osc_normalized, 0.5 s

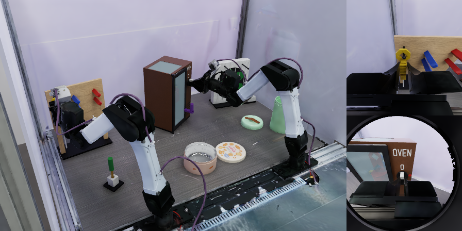R 517 -110 217, 84 51 19, 52 -86 2, 10. L 492 519 254, 98 8 16, 8 -100 1, 19. Camera -624 606 853, 75 -40 -52, -47 -88 0

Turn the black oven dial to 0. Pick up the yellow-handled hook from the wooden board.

[0.000, 0.000, 0.000, 0.000, 0.000, 0.000, 1.00, 0.001, -0.003, 0.012, -0.002, 0.012, 0.000, 1.00]
